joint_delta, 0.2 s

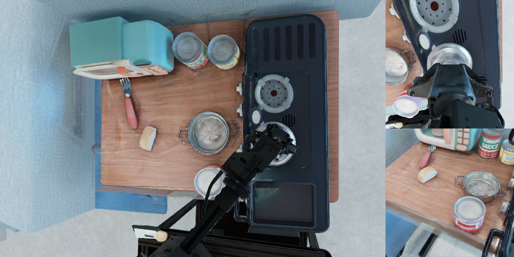R joints -34 24 -5 3 70 -23, 323 -210 80, -1 -1 -100, -21 -98 1, 33. Camera 358 -236 739, -2 29 -96, 4 -96 -29

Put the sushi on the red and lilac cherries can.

R500495498500504500503
